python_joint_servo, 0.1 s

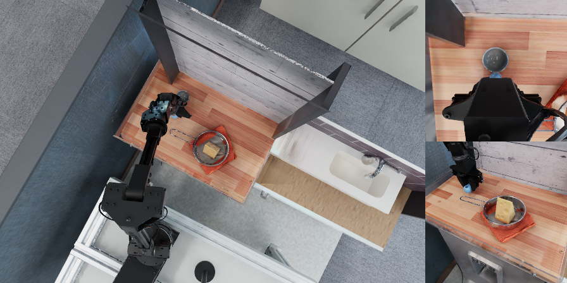R joints 23 22 18 -7 37 27, 335 134 27, 16 0 -99, 3 -100 0, 22. Camera 236 -42 902, 8 5 -100, 49 -87 0
arm.servo_j([0.407, 0.390, 0.310, -0.125, 0.652, 0.465])
arm.gripper.move(0.022)

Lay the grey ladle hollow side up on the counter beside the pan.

arm.servo_j([0.412, 0.413, 0.313, -0.128, 0.623, 0.468])
arm.gripper.move(0.007)
